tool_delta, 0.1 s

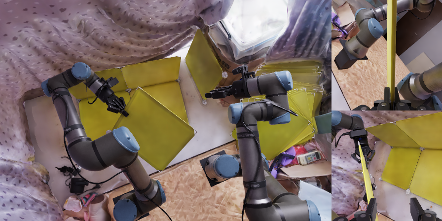R 193 1020 352, -80 60 6, 55 69 48, 48. L -197 1188 307, 72 23 -66, -34 -71 -62, 5. Camera 1606, 0 96 26, 100 0 0

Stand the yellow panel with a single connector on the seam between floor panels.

R503530507498498492501 L500493478518460518495
